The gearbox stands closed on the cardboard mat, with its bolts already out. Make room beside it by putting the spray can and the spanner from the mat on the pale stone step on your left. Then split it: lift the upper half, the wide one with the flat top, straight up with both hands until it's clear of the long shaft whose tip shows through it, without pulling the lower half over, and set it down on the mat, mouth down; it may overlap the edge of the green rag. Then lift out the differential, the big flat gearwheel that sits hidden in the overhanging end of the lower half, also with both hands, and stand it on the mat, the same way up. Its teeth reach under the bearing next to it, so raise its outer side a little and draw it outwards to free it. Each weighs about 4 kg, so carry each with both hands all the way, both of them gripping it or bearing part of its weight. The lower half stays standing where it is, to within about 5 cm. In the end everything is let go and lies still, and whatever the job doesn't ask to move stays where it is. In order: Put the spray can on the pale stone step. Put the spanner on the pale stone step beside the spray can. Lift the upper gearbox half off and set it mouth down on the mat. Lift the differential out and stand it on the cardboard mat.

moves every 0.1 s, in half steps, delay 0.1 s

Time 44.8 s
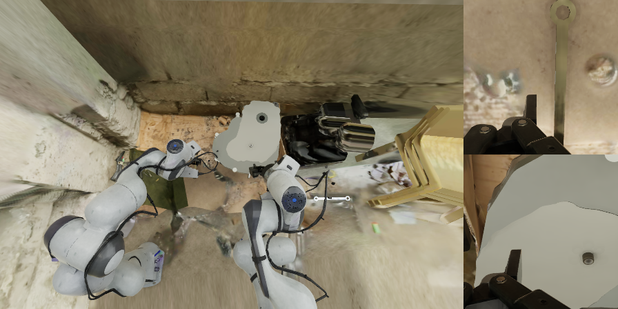C575 R535712298494587548401501485088e541670147 L441787314501600500400501506064e397654228

L514580549
L511576542
L510568536
L507562532
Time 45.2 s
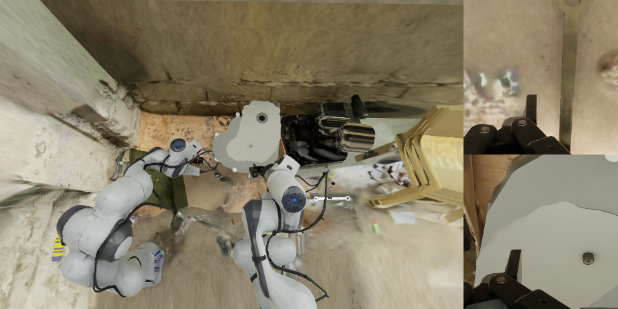C575 R535712298494587548401501485088e541670147 L442796318502600499400502505064e399659235

L505554527
L504548525
L504546521
L502546521
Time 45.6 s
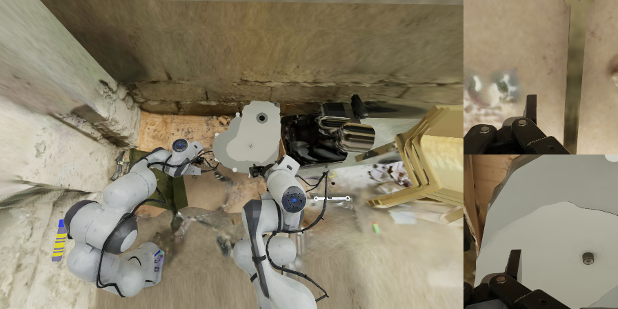C575 R535712298494587548401501485088e541670147 L443802319502600499400502505064e400662238

L503548519
L503544519
L503542519
L505536519
